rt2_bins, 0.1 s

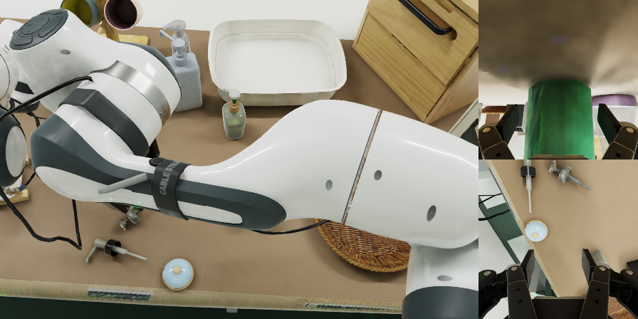R 302 155 221, -6 -17 -98, 95 -31 0, 58. L 672 250 30, -2 -84 -53, 100 -2 -1, 87. Camera -3 1 851, 52 -1 -86, 4 -100 4

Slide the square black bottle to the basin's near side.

0 128 128 128 128 128 128 85 128 134 133 128 128 128 1
